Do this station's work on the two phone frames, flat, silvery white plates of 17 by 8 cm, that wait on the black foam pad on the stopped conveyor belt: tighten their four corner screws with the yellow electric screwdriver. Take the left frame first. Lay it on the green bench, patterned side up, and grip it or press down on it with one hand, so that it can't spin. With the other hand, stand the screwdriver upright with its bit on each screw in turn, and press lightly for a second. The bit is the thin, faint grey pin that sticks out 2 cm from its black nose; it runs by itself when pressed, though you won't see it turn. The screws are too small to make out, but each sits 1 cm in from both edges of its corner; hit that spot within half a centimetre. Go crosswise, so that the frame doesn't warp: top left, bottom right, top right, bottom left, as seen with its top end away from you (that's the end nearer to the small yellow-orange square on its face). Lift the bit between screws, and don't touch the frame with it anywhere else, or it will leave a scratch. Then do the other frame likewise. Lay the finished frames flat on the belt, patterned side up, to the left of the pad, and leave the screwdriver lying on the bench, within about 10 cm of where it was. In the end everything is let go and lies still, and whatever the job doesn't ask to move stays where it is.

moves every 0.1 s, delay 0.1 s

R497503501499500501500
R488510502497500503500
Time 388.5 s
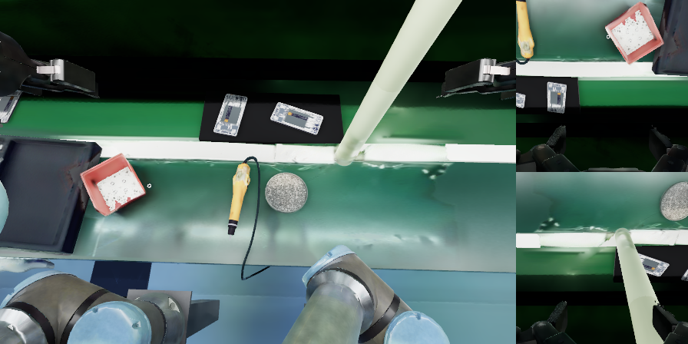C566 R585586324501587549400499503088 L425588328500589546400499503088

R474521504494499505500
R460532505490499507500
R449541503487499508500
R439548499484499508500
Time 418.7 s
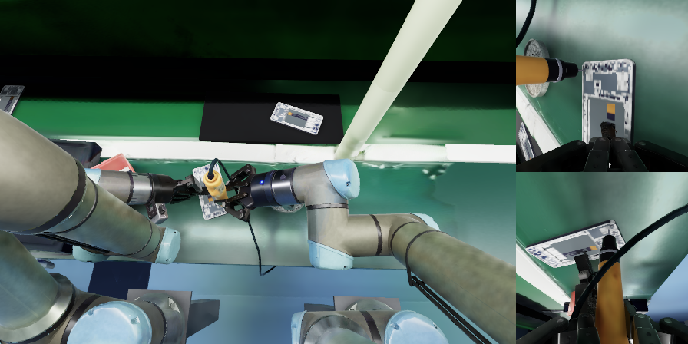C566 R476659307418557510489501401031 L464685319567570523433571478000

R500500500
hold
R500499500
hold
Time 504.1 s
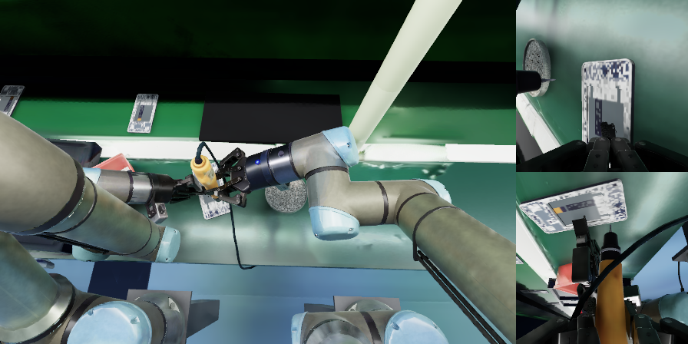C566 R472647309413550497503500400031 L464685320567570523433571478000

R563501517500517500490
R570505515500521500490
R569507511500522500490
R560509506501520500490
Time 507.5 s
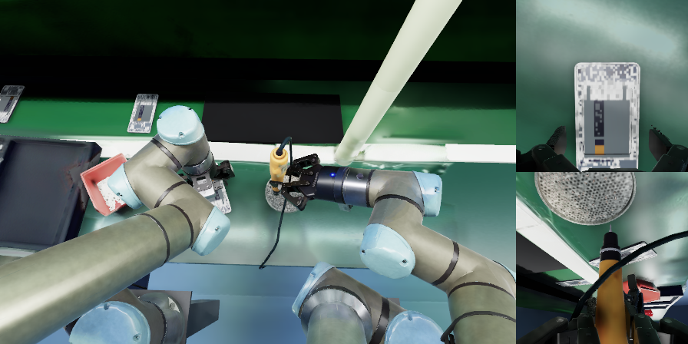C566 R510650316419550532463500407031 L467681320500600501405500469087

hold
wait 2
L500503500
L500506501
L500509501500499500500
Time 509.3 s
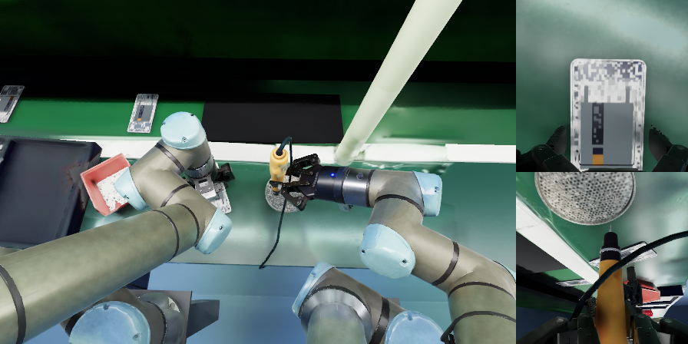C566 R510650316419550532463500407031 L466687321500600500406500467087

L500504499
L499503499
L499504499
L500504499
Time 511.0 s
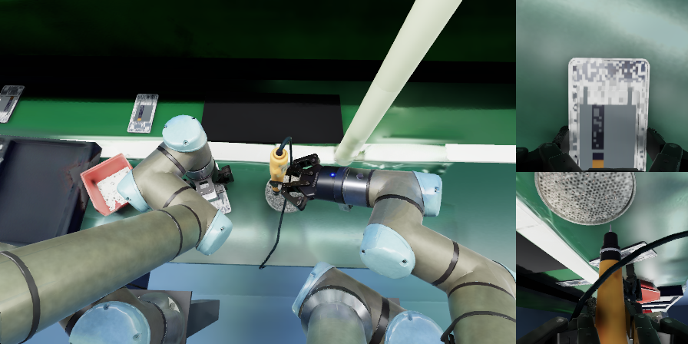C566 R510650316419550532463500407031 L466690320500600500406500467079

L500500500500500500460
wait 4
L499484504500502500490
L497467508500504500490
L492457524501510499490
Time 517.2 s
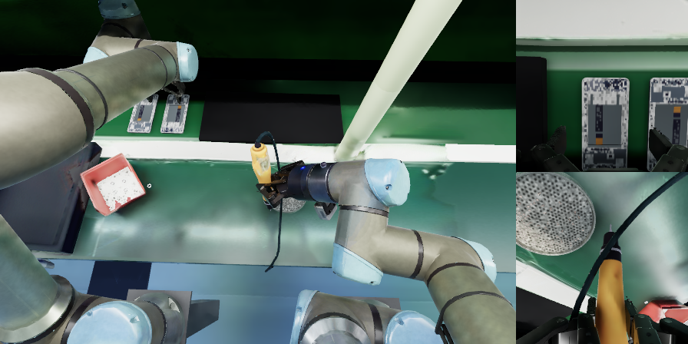C566 R503656314439574529439480424031 L427675391500600500400500503087

R490508498487511492490
R490508499486511492490
R490508498486511492490
R490508498486511492490
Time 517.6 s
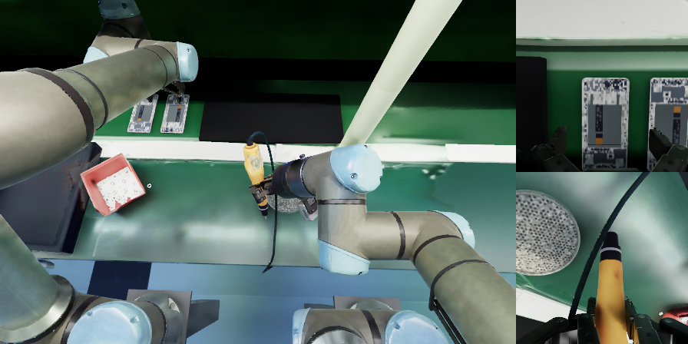C566 R499659313451584523427474437031 L427675391500600500400500503087

R490508497486511492490
R491508498486511492490
R490508498486510492490
R490508498486510492490
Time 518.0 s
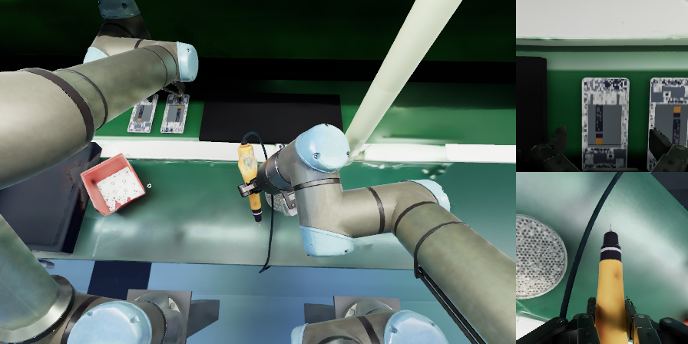C566 R496662312462592513416472453031 L427675391500600500400500503087

R490508497486510492490
R491508497486511491490
R490508498486511491490
R490507498487511492490
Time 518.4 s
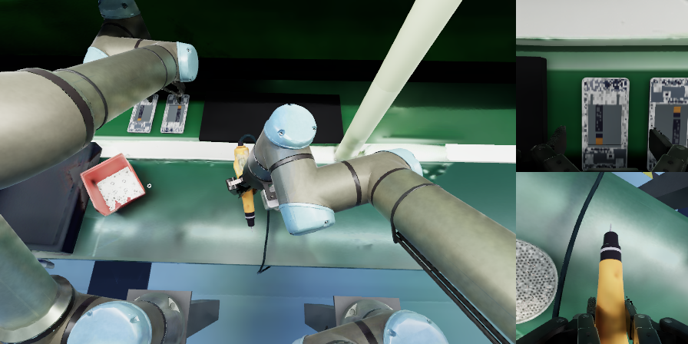C566 R492665311473596500408475469031 L427675391500600500400500503087

R490508498486511492490
R491508497486511492490
R492510498485511491490
R493510497486511491490
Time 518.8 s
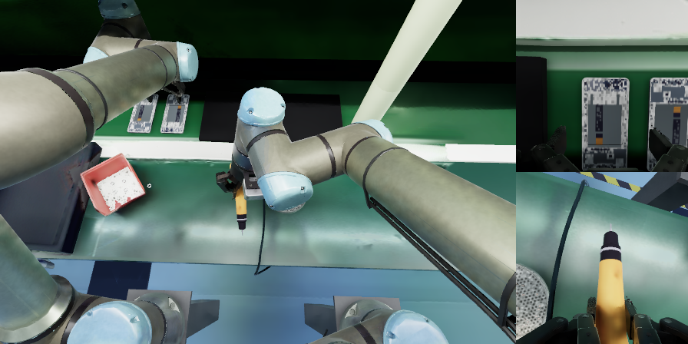C566 R489668311482597486403480487031 L427675391500600500400500503087

R494512498488510493490
R495512498490508494490
R498513499492506496490
R499512500493505496490
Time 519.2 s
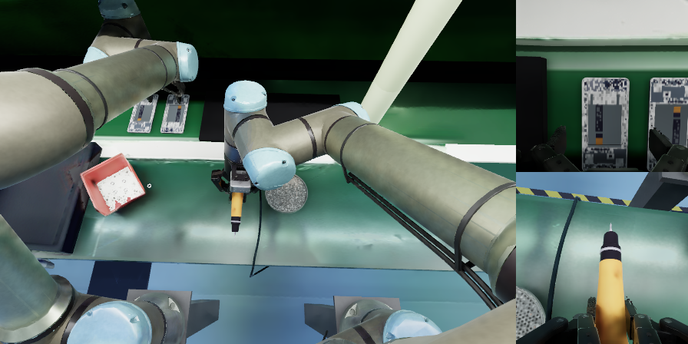C566 R487673310488596473401488501031 L427675391500600500400500503087

R500513500493505496490
R500513500493506495490
R500513499493506495490
R500513499493506496490
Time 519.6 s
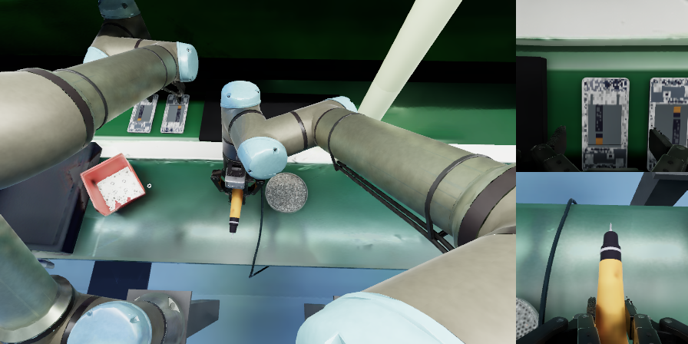C566 R486677310491593466401494508031 L427675391500600500400500503087

R500513500493505496490
R500513500492505496490
R501511500495503497490
R501509500
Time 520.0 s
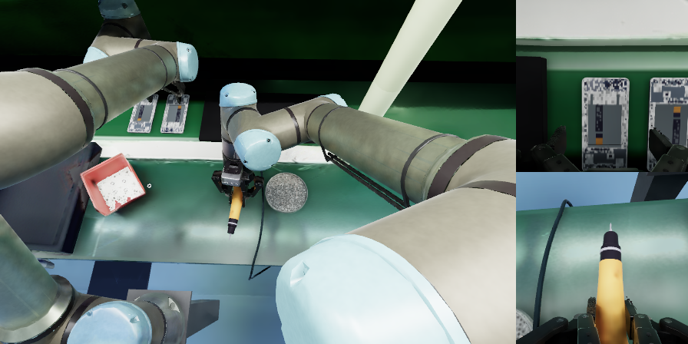C566 R486682309493590458401500515031 L427675391500600500400500503087

R501506500
R501505500
R501503500500500500531
R501503500500500500531
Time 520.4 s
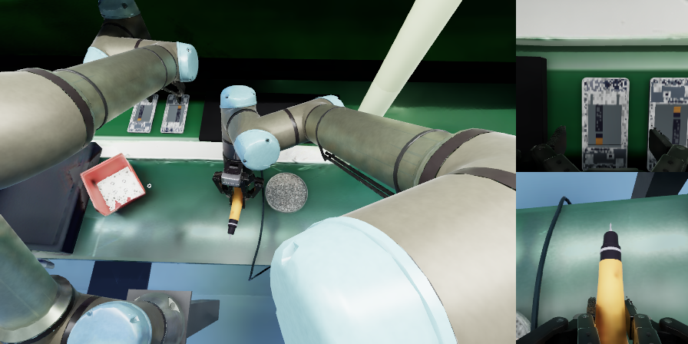C566 R486684310493590457401500516031 L427675391500600500400500503087

R500501499500500500531
R500500499500500500523
R501486506500500500511
R503474512
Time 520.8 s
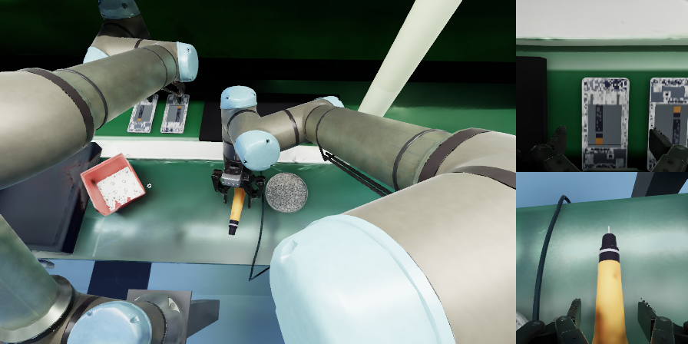C566 R486684310493590457401500516062 L427675391500600500400500503087

R503454514500500500517
R503446509500500500517
R501443505500500500525
R501448502501500500512
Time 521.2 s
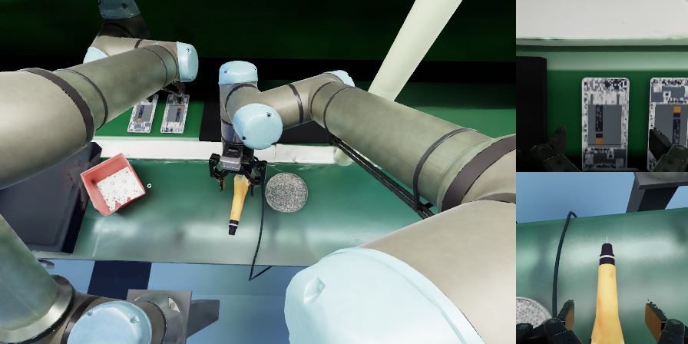C566 R487669313493590457401500516077 L427675391500600500400500503087

R500469501501500500509
R501486500
hold
hold
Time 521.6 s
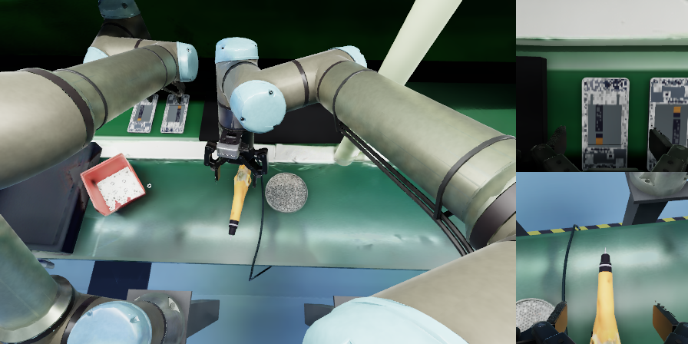C566 R487658314493590458401500516088 L427675391500600500400500503087

hold
hold
hold
hold
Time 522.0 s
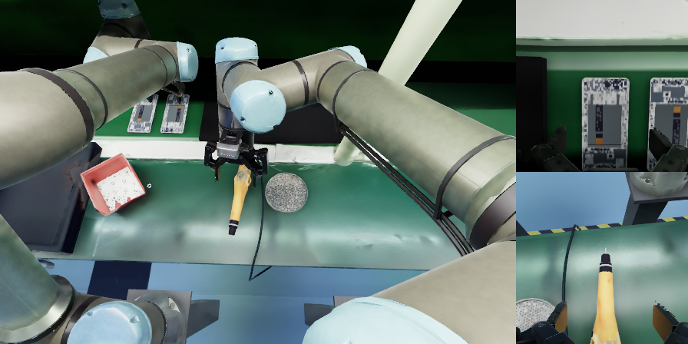C566 R487658314493590458401500516088 L427675391500600500400500503087

hold
hold
hold
hold
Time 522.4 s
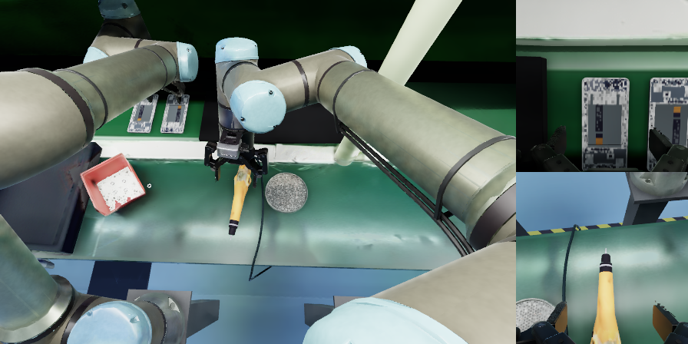C566 R487658314493590458401500516088 L427675391500600500400500503087

hold
hold
hold
hold
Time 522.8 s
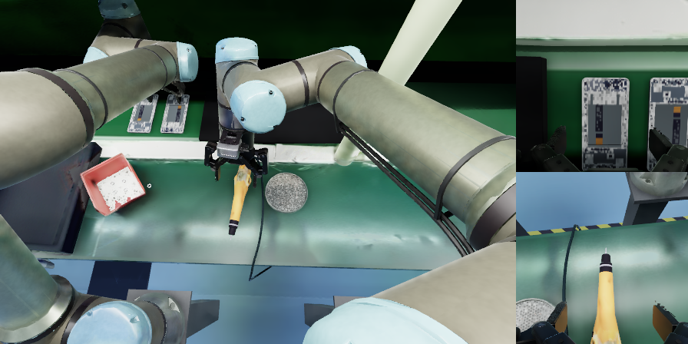C566 R487658314493590458401500516088 L427675391500600500400500503087

done
